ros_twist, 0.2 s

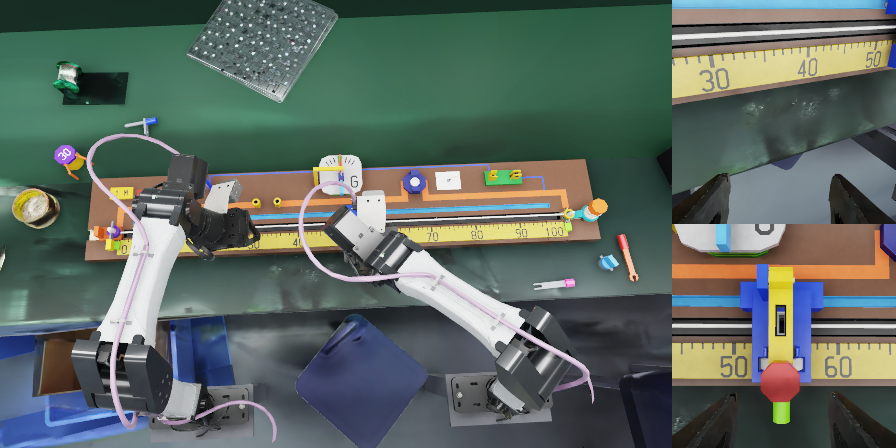R 324 -49 136, 47 -1 -88, 0 -100 1, 44. L 319 193 171, 1 -44 -90, -2 -90 44, 46. Camera 81 24 1084, 27 -1 -96, -5 -100 0

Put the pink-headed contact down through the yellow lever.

right_twist: {linear: {x: 0.000, y: -0.002, z: -0.001}, angular: {x: 0.00, y: 0.00, z: 0.00}}
right_gripper: {position: 0.044}
left_twist: {linear: {x: 0.000, y: 0.000, z: 0.000}, angular: {x: 0.00, y: 0.00, z: 0.00}}
left_gripper: {position: 0.046}
